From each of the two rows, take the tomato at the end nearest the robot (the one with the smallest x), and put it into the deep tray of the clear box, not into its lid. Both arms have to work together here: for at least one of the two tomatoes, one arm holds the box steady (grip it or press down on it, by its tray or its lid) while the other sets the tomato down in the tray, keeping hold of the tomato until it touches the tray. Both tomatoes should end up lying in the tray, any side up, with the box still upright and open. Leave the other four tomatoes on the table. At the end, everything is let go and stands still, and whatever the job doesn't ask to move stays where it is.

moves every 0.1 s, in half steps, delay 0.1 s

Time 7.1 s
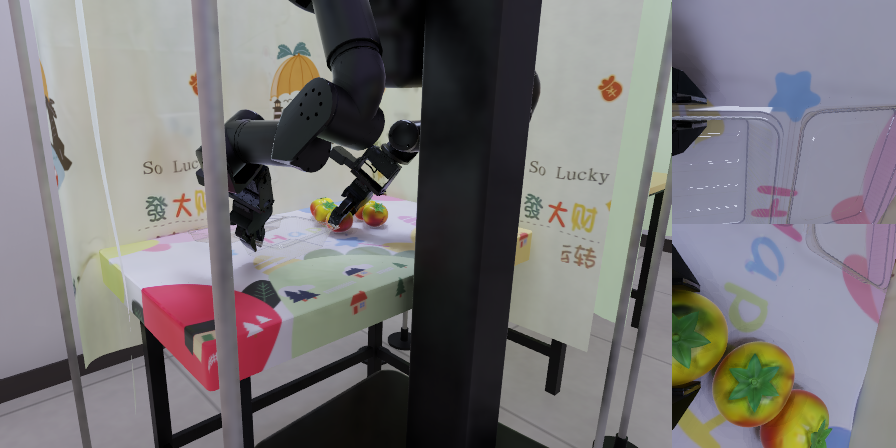C517 R504600582448581527547500588069e607523543 L457596518496586551555460573012e508518435

L500500500500500500495
L500500500500500500495
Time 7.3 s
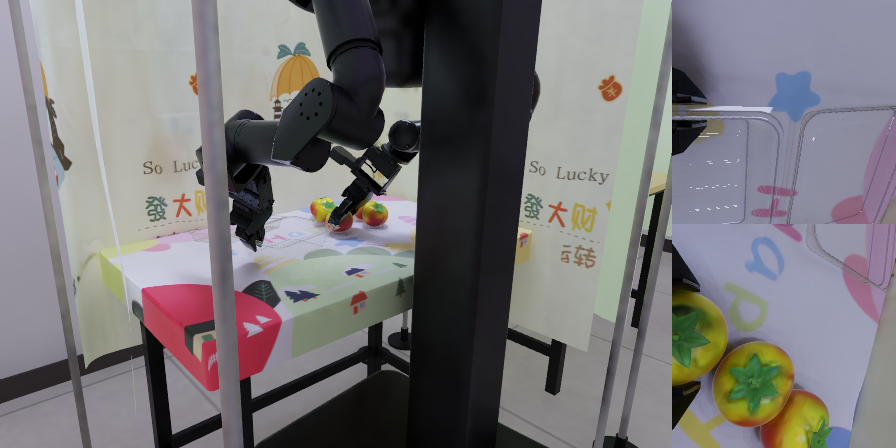C517 R504600582448581527547500588069e607523543 L457596518496586551555460573012e508518435

R501488497 L500500500500500500504
R503478496
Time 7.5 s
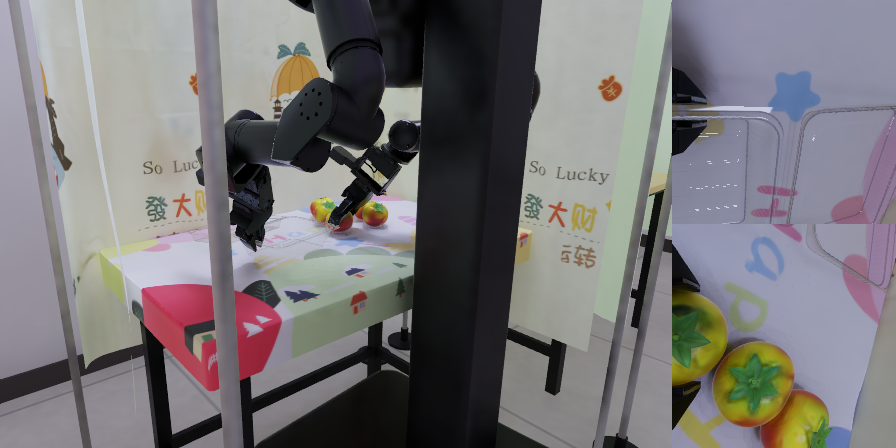C517 R504600582448581527547500588069e607523543 L457596518496586551555460573012e508518435

R502472495
R503476494e517496518 Le485494485
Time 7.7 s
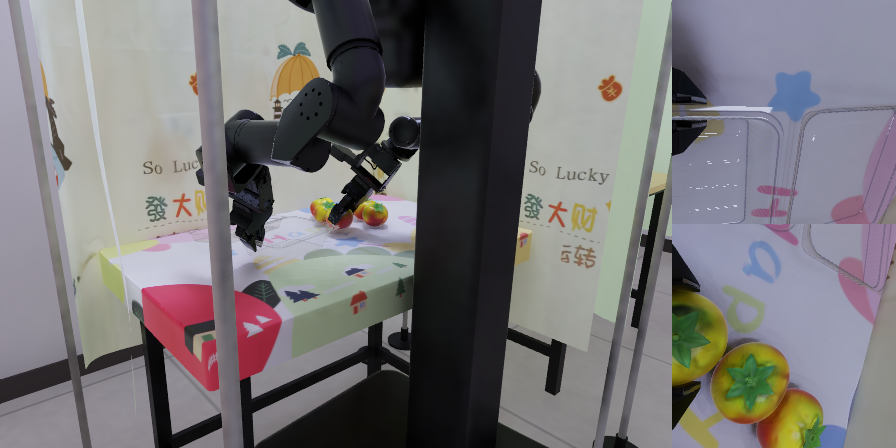C517 R504597582448581527546500589069e608523543 L457596518496586551555460573012e508518435

R503478496e518496524 Le482492483
R502480499 L501504497
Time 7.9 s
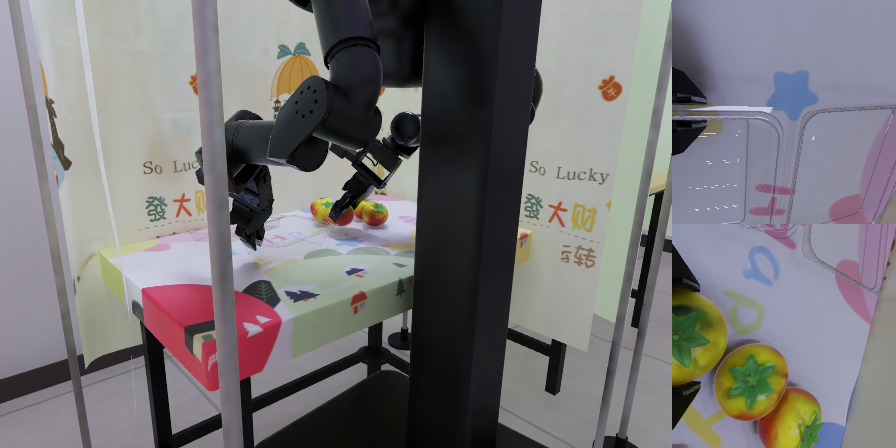C517 R504596581448581527547500588069e609523544 L457595519495586551555459573012e507518434

R499482498
R498486496
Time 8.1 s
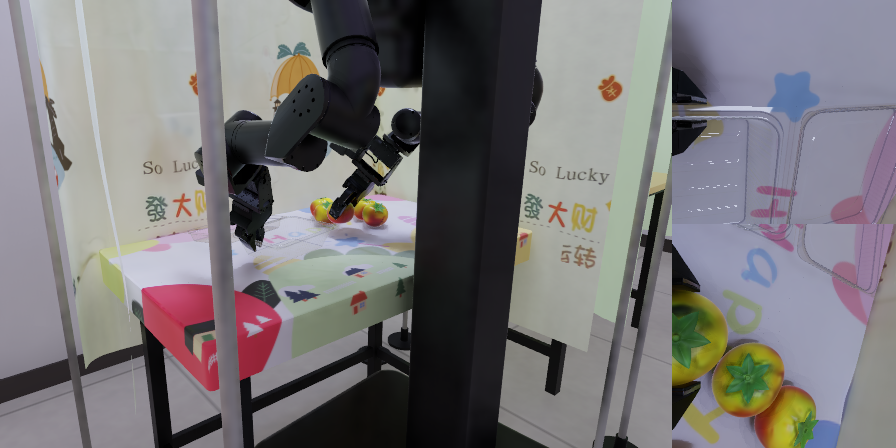C517 R505593581448581527547500588069e610522546 L457596518495586551555460573012e506517434

R500488496
R498486496e507498517 Le482492484
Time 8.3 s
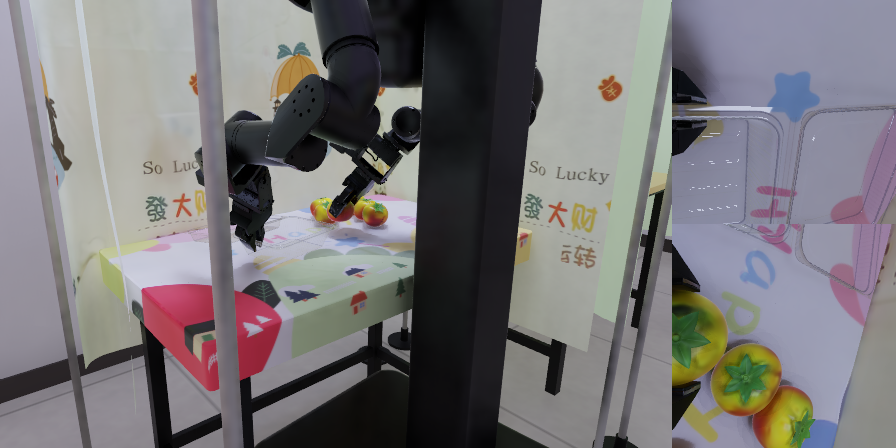C517 R504592581448581527546500589069e610522546 L457596519495586551555460573012e506517433

R497486495e507498521 Le482490483
R496486500
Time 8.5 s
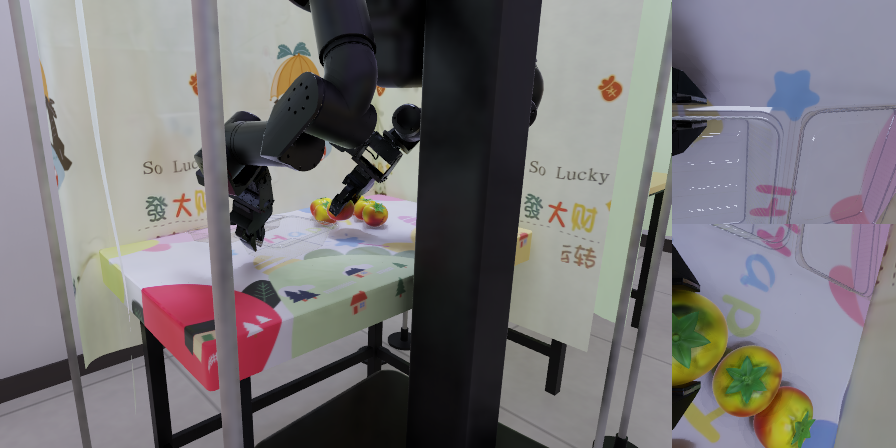C517 R505591580448581527547500588069e610522547 L457596519496586551555460573012e505517432

R495488498
R496488497
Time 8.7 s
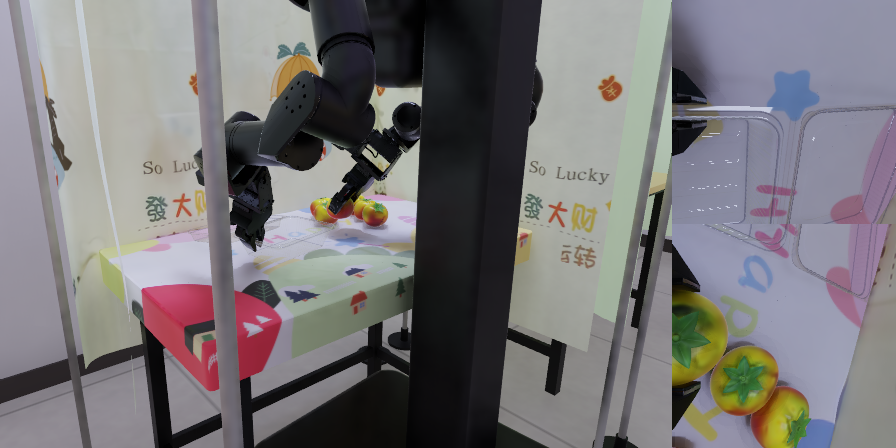C517 R504590580448581527547500588069e611522549 L457596519496586551555460573012e504516432

R496488497
R496488497e503500514
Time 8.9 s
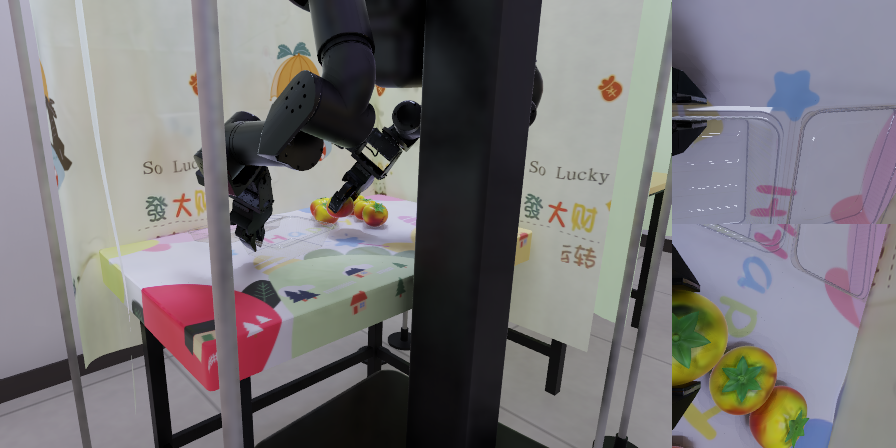C517 R504589580448581527547500588069e611522549 L457596519495586551555460573012e504516432

R496488497e504500516
R496488500 Le488494491
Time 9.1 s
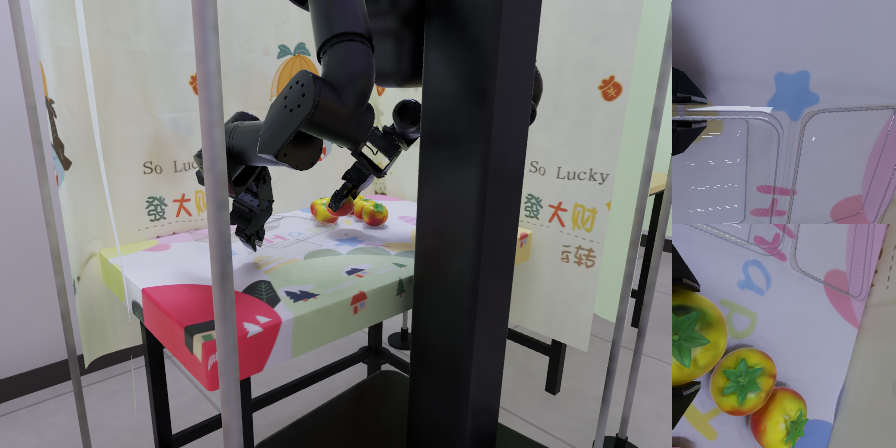C517 R504588580449581527547500588069e611522550 L457596519495586551555460573012e504516432

R495488498 Le487494489
R496488497
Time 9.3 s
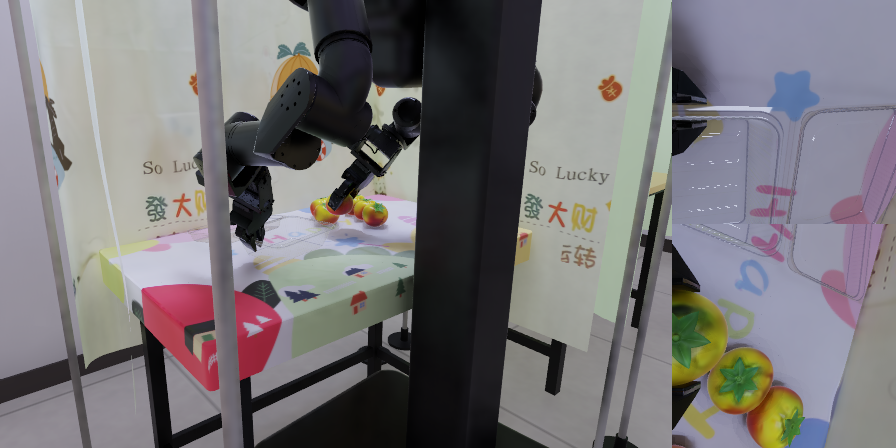C517 R504587580448581527547500588069e611522550 L457596519495586551555460573012e503516431

R495488498
R495488498
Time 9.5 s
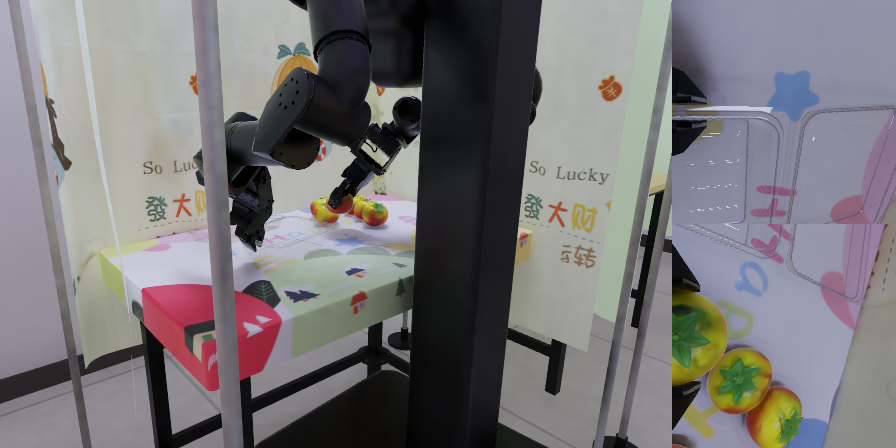C517 R504586580448581527546500589069e611522550 L457596519495586551555460573012e502516431

R496492500e501500511
R496496502e502500512
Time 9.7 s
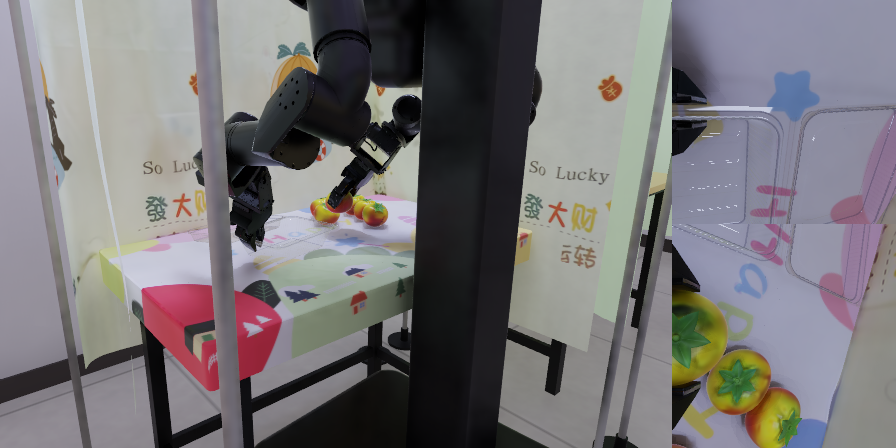C517 R504586579448581527546500589069e611522550 L457596519495586551555460573012e502516431

hold
hold
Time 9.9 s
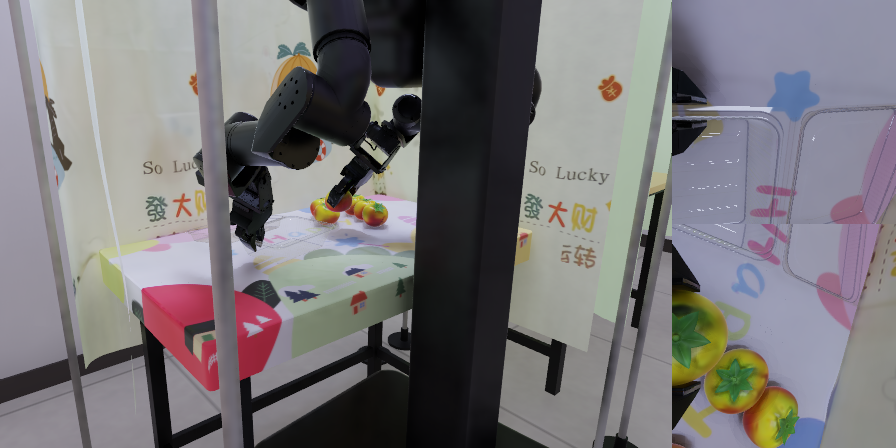C517 R503585580448581527547500588069e611522552 L457596519495586551555460573012e502515430

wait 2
R489498492499496503500e496502502
R462496475497488506500e483506511
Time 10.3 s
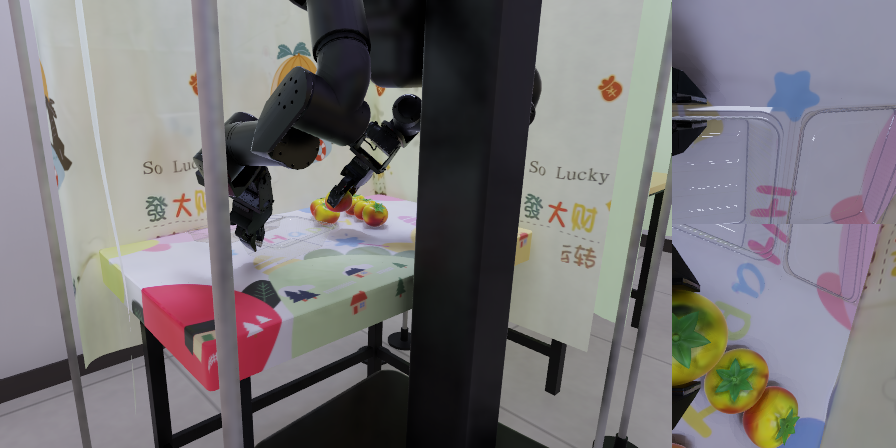C517 R503585580448581527546500589069e611522552 L457596519495586551555460573012e502515430

R425492454495476512500e464514522
R394484430493464517500e446518534
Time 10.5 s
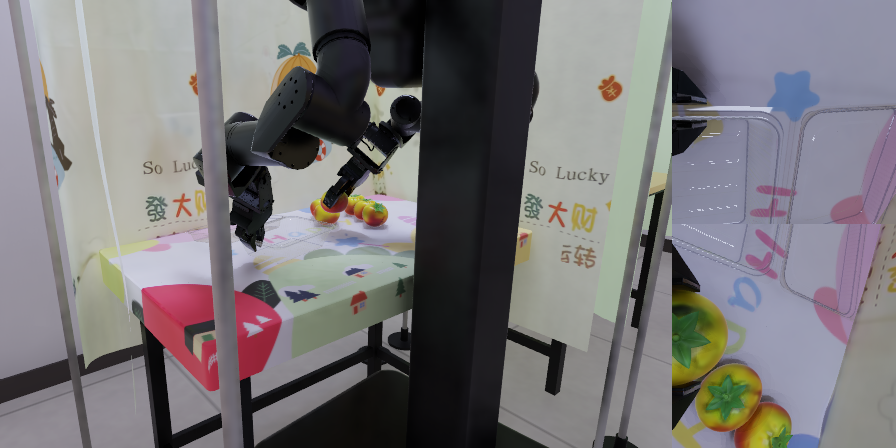C517 R500585577446580524543502590069e610523553 L457596519495586551555460573012e502515430

R377478408494454522500e433518543
R374474393495444521500e421514552
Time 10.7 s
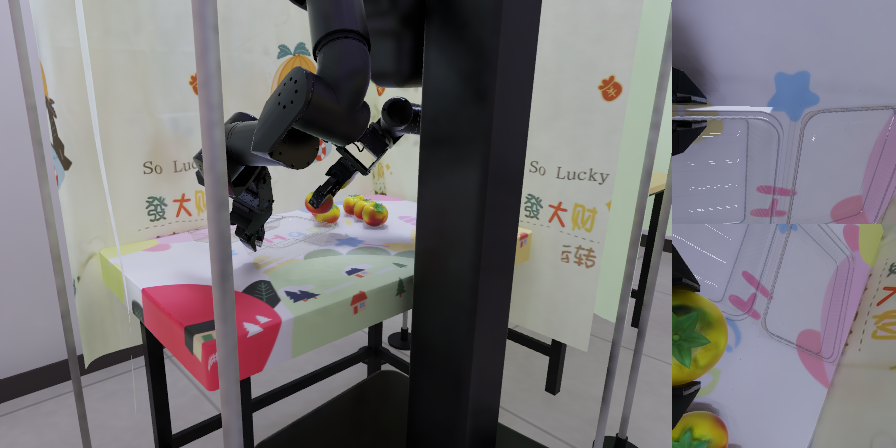C517 R487584567436576511526508596069e603525557 L457596519495586551555460573012e502515430

R386474382498434517500e411510558
R406478381501430515500e406502562
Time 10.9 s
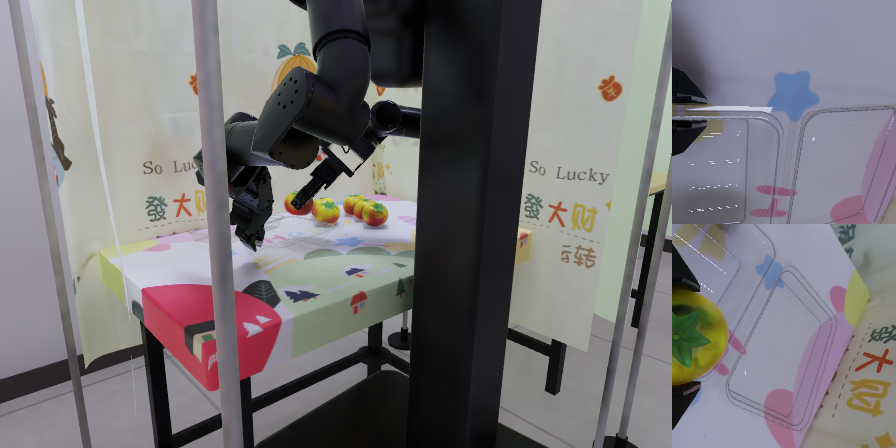C517 R477582558431573499510511599069e597526561 L457596519495586551555460573012e502515430

R432490387507428510500e407492564
R459506404514428504500e407484564
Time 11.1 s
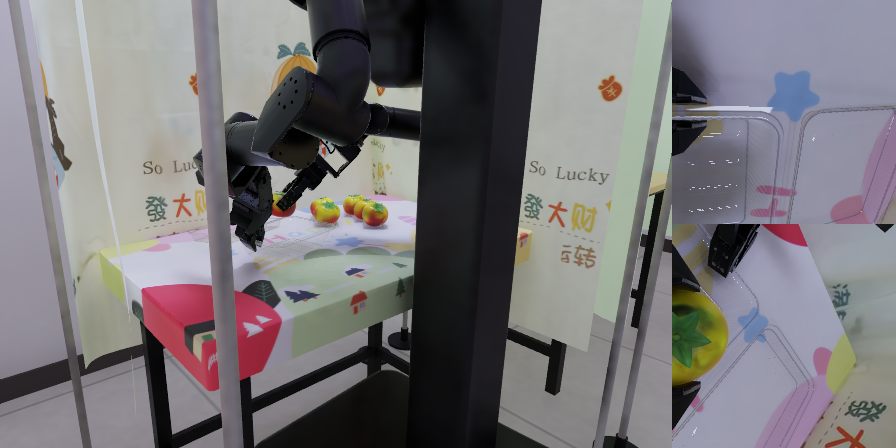C517 R466580542431568476477511597069e585526569 L457596519495586551555460573012e502515430

R481518428518430499500e413476561
R504530457521436493500e423472555
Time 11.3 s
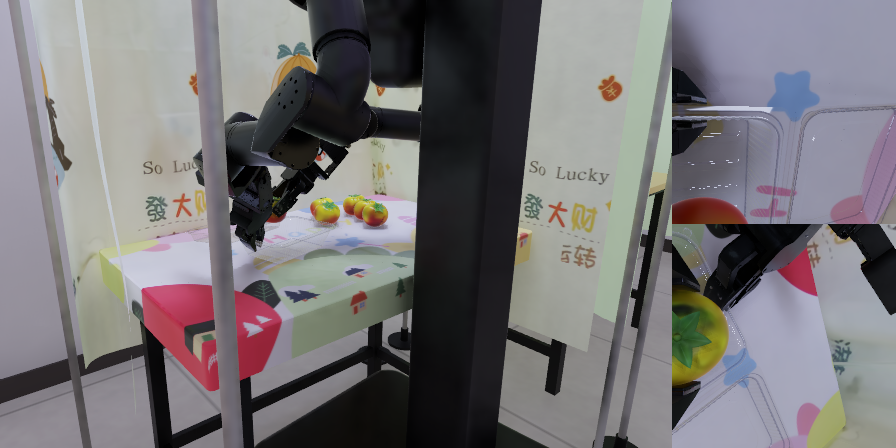C517 R463580534436568464458508590069e578525574 L457596519495586551555460573012e502515430

R514534483522446490500e433470548
R517534502520456491500e444472539
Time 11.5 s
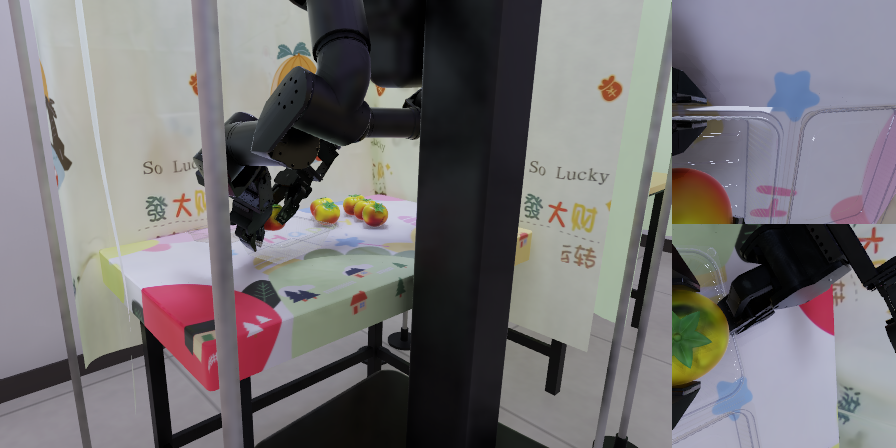C517 R465584528451574454434503575069e569522580 L457596519495586551555460573012e502515430

R516528512517468493500e459476529
R508516511511482494500e475484516
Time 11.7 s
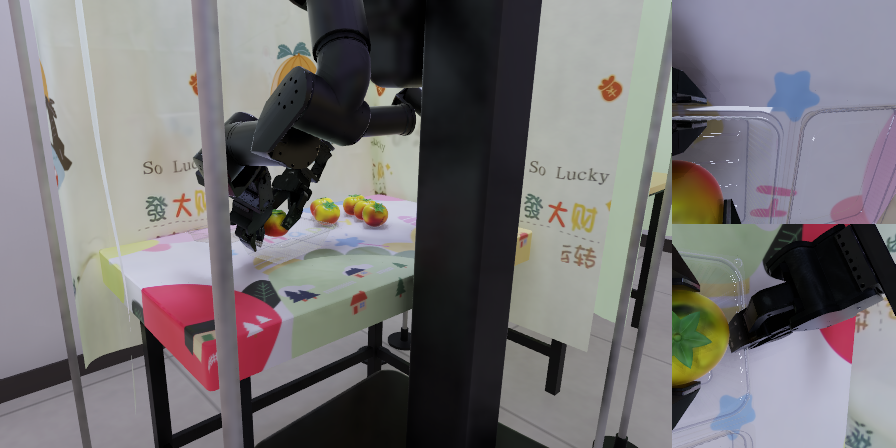C517 R467588528461579452424501565069e564519584 L457596519495586551555460573012e502515430

R501504506505494497500e488494507
hold
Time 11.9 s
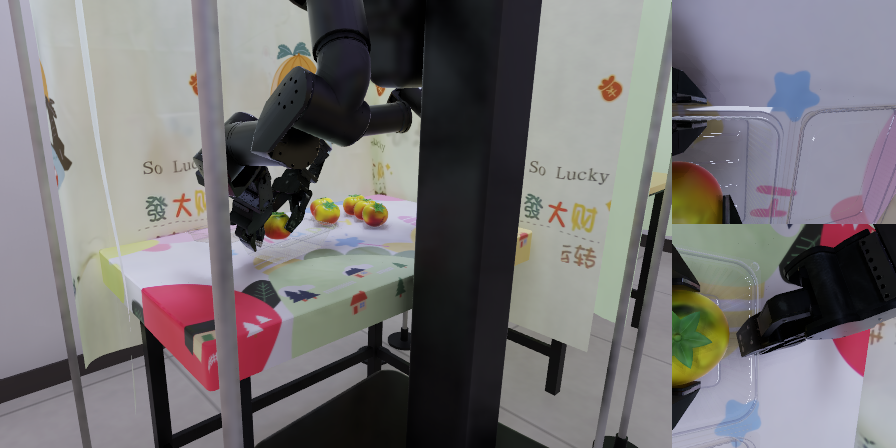C517 R468589529464581453421500561069e562518585 L457596519495586551555460573012e502515430

hold
hold
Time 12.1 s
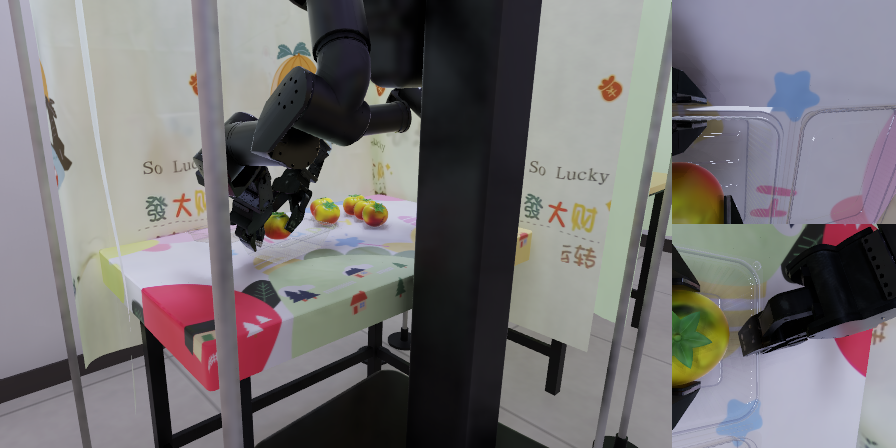C517 R467589530465581453420500561069e562517585 L457596519495586551555460573012e502515430

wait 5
R498512496
R496524493
R496532493
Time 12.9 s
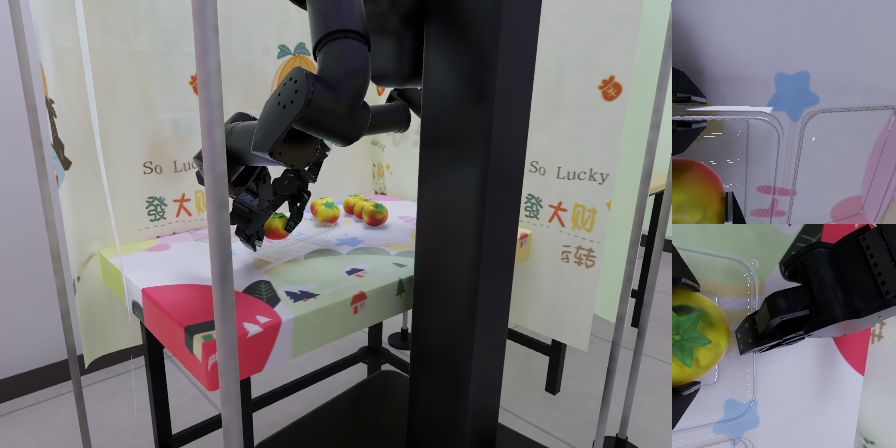C517 R467590529464581453420500560069e561517585 L457596519495586551555460573012e502515430

R499532494
R499532494
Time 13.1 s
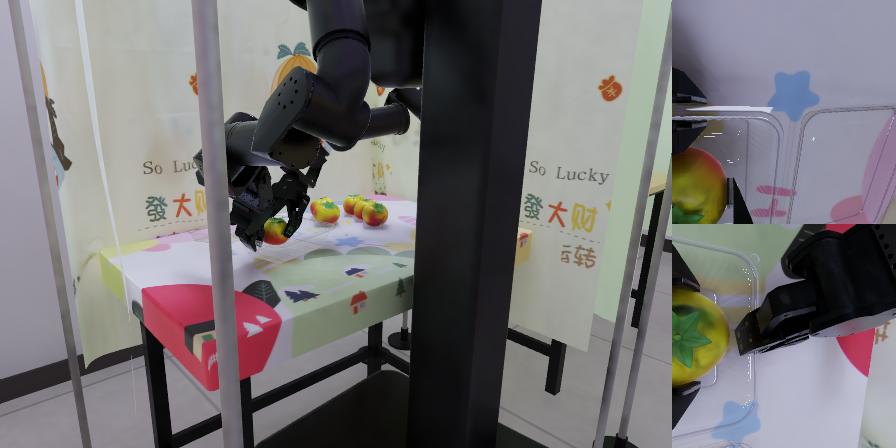C517 R466593528464581453420500560069e560518583 L457596519495586551555460573012e502515430

R499530494
R502526495
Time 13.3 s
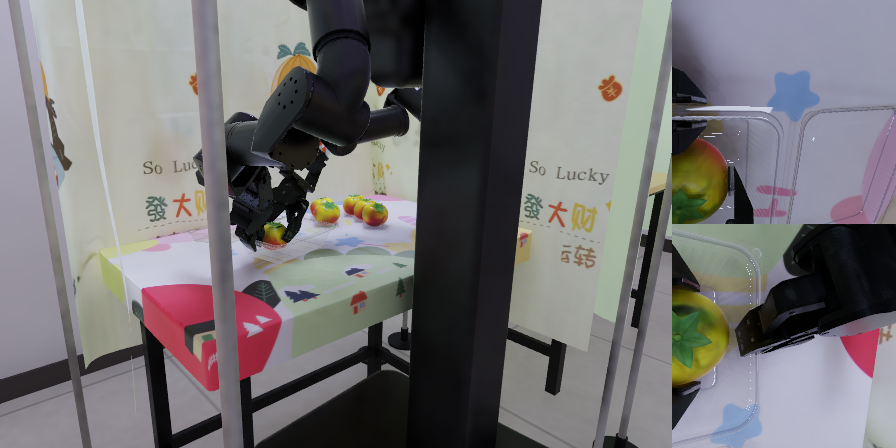C517 R466595528464581453420500560069e559518582 L457596519495586551555460573012e502515430

R504522498
R504518500
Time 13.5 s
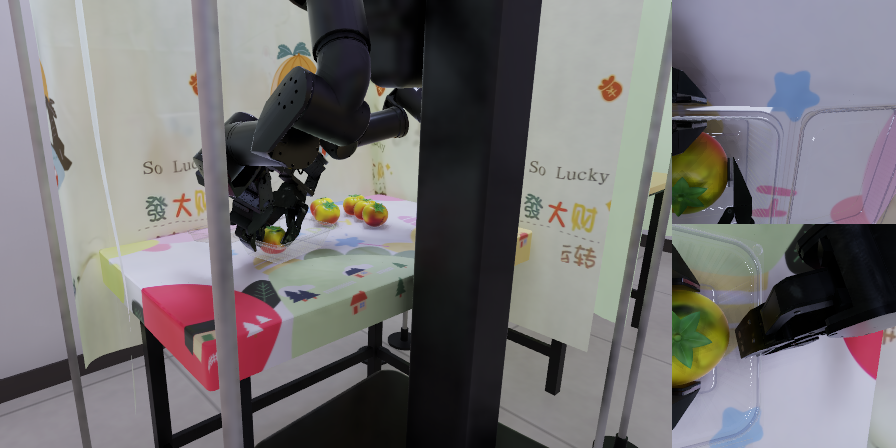C517 R465598527464581453420500560069e559519581 L457596519495586551555460573012e502515430

R503514501
R502510499
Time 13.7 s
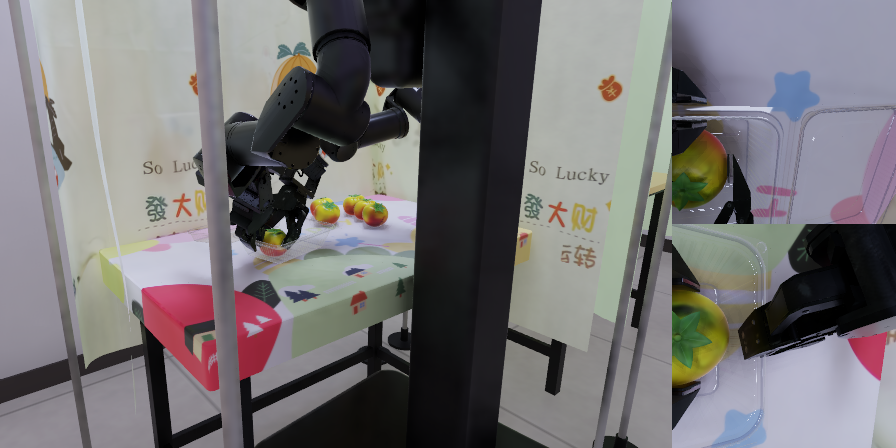C517 R465599527464581453420500560069e558519580 L457596519495586551555460573012e502515430

R504508500e495496507
R504508500500500500514e495496507
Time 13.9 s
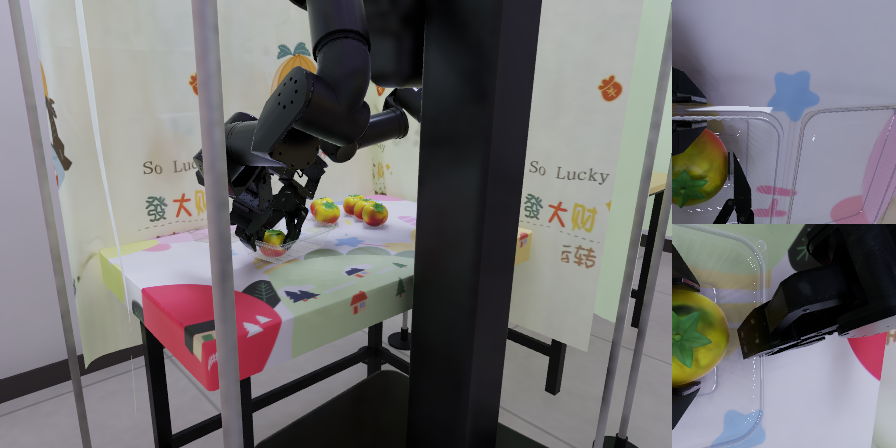C517 R465600527464581453420500561069e558519580 L457596519495586551555460573012e502515430

R506508503502498499511
R506506506501500497507
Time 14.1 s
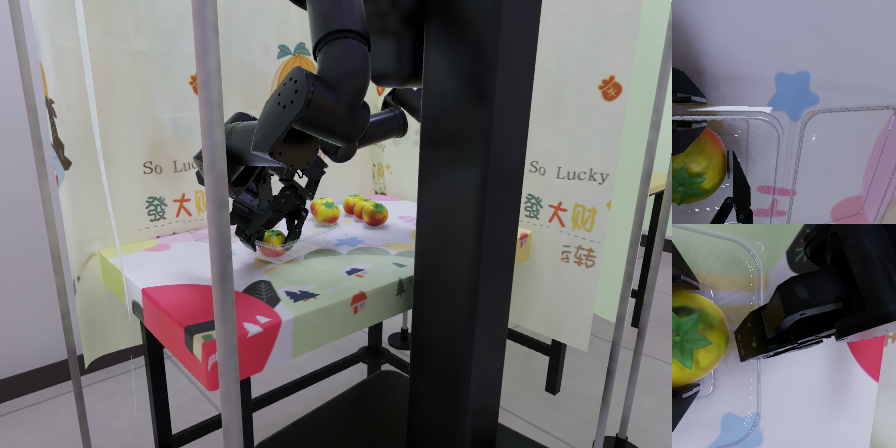C517 R465600526464580453420500560076e558518581 L457596519495586551555460573012e502515430

R504504507
R501504506
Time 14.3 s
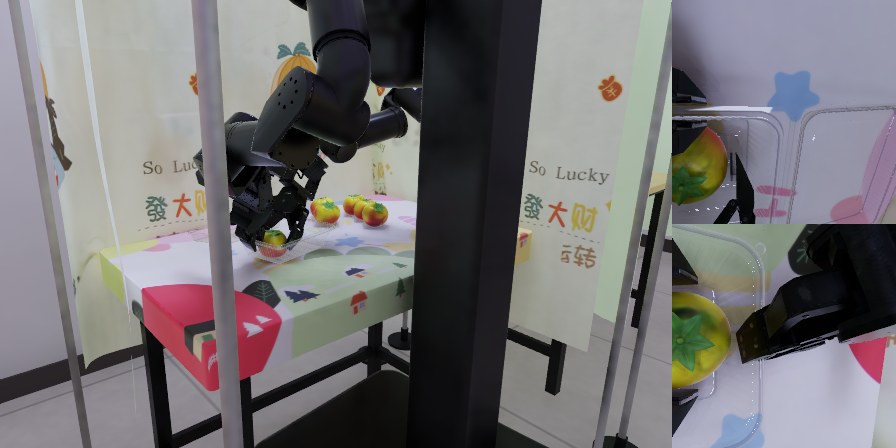C517 R466600527464581453420500560080e557518581 L457596519495586551555460573012e502515430

R501504506
R503490505
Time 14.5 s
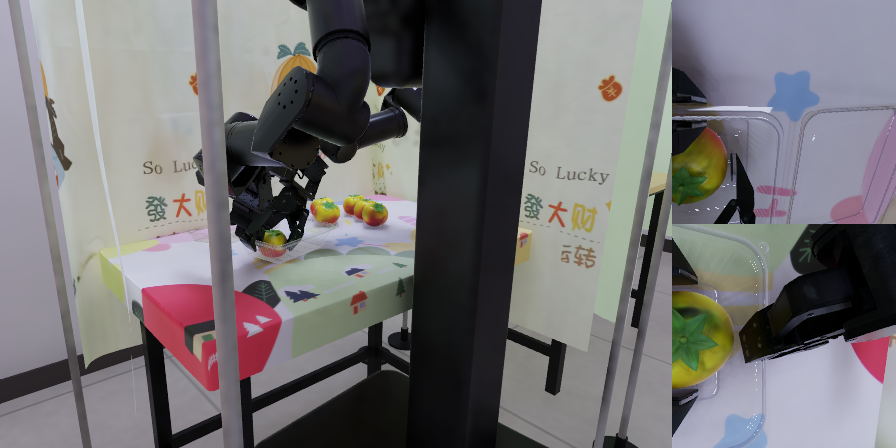C517 R466600527465581453420500560080e557518581 L457596519495586551555460573012e502515430

R504476507
R504468507
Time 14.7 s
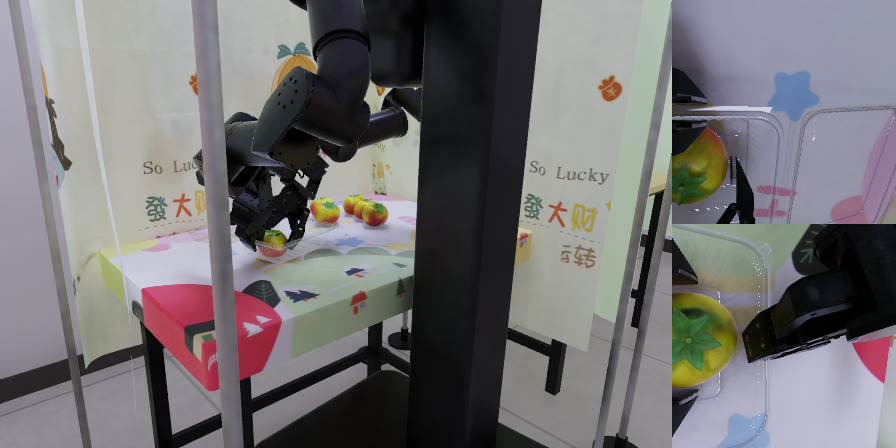C517 R466599528465581453420500560080e558518582 L457596519495586551555460573012e502515430

R503470505
R503470505
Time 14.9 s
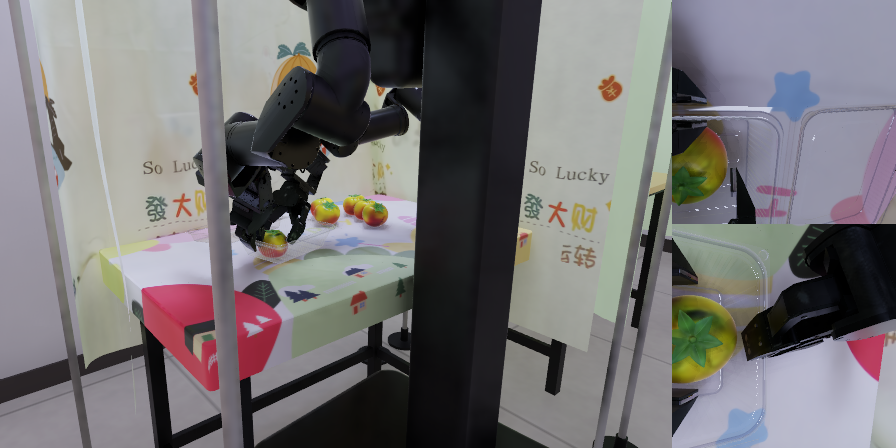C517 R467597528465581453420500560080e559518583 L457596519495586551555460573012e502515430

R501474506
R502474508499500503518
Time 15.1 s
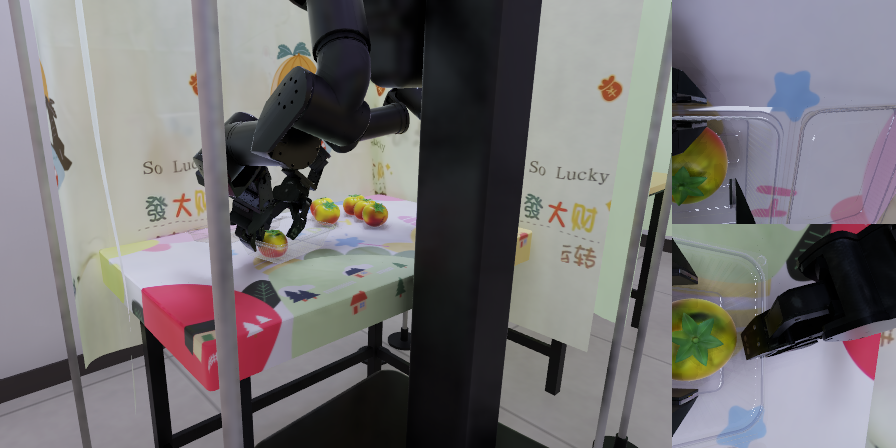C517 R467594529465581453420500560080e560517585 L457596519495586551555460573012e502515430

R504474507500500500518
R504472507500500500513
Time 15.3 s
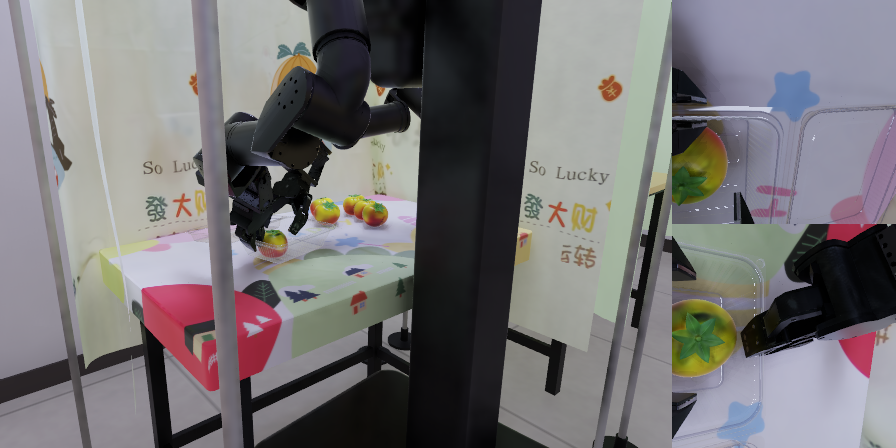C517 R468591530465581453420500560090e561517587 L457596519495586551555460573012e502515430

R503468505
R507470508
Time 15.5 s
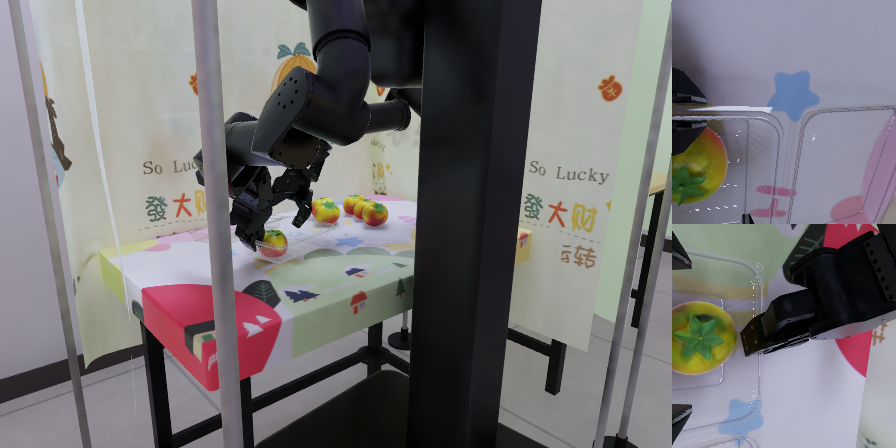C517 R468588530465581453420500560097e562516588 L457596519495586551555460573012e502515430

R504470507
R500482504
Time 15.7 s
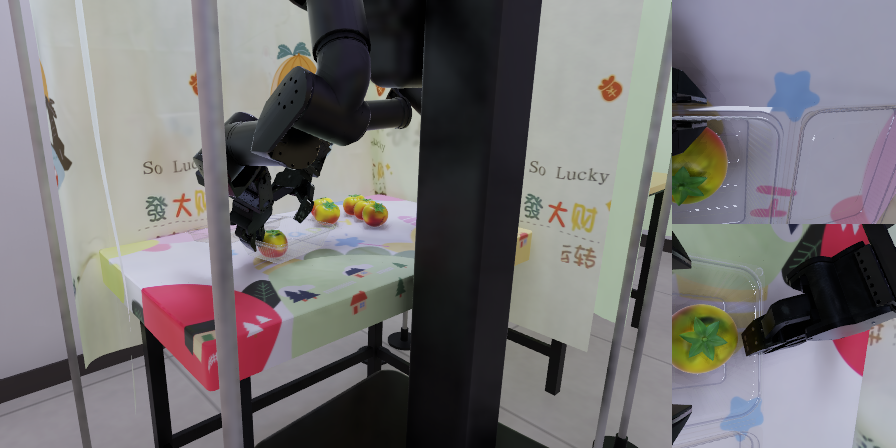C517 R469586531465581453420500560098e562516589 L457596519495586551555460573012e502515430

R499492503
hold
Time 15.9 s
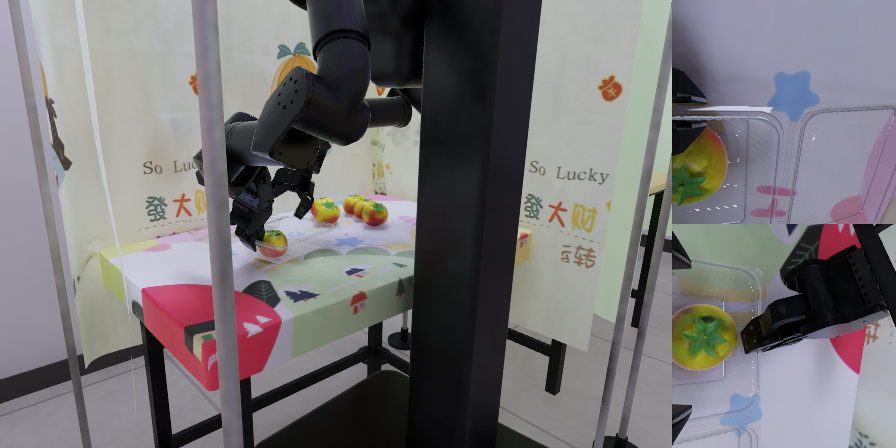C517 R469584532464581453420500560098e563515590 L457596519495586551555460573012e502515430

hold
hold
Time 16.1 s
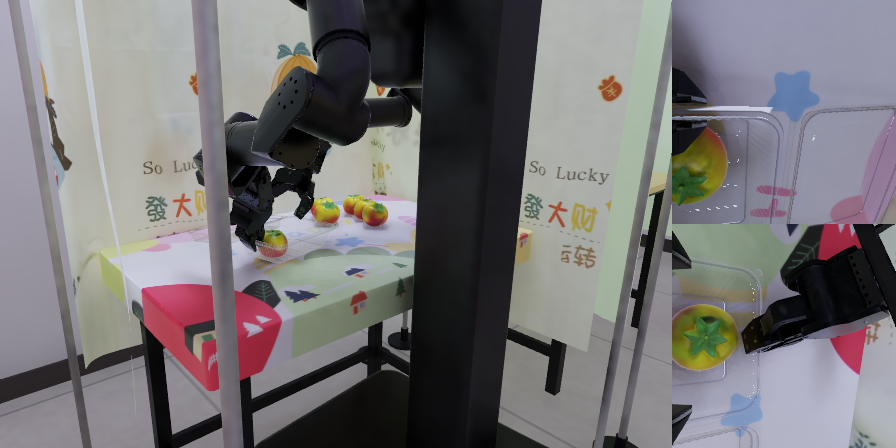C517 R469584532465581453420500560098e563515590 L457596519495586551555460573012e502515430

hold
R499498498498502501500e502502499
R498498496495506503500e510506497
R499496494491514505500e521510493
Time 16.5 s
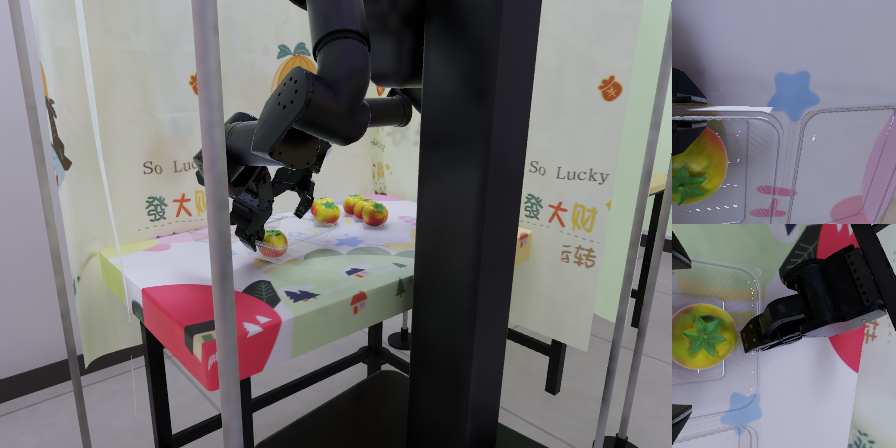C517 R469584532463580453421500561098e563515590 L457596519495586551555460573012e502515430

R501492493487520505500e535514490
R502490495483526507500e545518487
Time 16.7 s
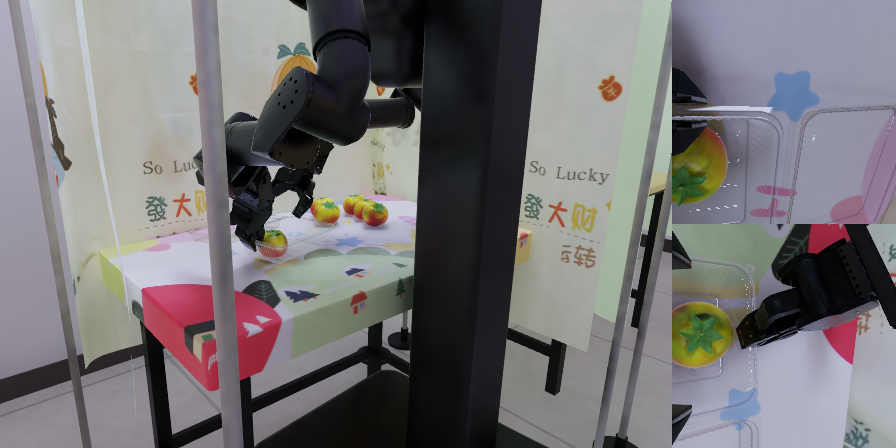C517 R468583531459578452425501566098e566516589 L457596519495586551555460573012e502515430

R502488504481534508500e555518484
R507488512479540507500e565518481
